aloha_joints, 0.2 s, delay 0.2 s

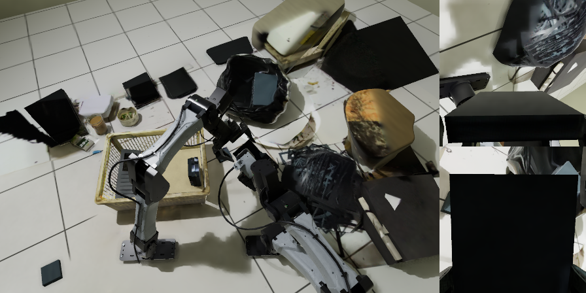R joints 31 32 40 -38 21 -27, 228 -162 238, 87 11 -48, 40 -73 55, 76. L joints -39 115 123 -80 40 -65, 267 -123 263, -23 -65 -73, 41 -74 53, 97. Camera -181 -49 972, 55 0 -84, -3 -100 -2
[-0.678, 2.015, 2.149, -1.404, 0.704, -1.130, 0.99, 0.540, 0.566, 0.692, -0.668, 0.360, -0.468, 0.78]

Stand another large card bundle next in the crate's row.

[-0.678, 2.014, 2.149, -1.400, 0.705, -1.131, 0.63, 0.541, 0.566, 0.692, -0.669, 0.357, -0.469, 0.63]
